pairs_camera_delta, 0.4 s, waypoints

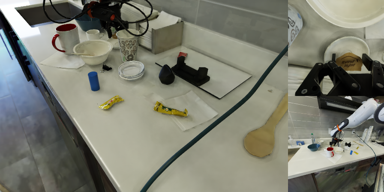R -127 -262 879, 3 63 77, -84 -40 36, 62. Camera 387, -1 -78 -63

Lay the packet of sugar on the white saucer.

position x=+0 y=+6 z=+13 rotation rx=+1.9 ry=-0.3 rz=+0.5 grip=-16
